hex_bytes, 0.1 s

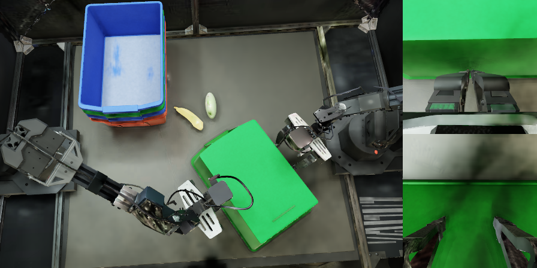R 222 980 252, -55 74 -37, 56 0 -83, 64. L 28 986 134, 50 79 35, 55 2 -83, 0. Camera 1061, -1 95 31, 100 1 0

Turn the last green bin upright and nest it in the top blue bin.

7E48018007FE7E880000084A7D08238198187E1FFF
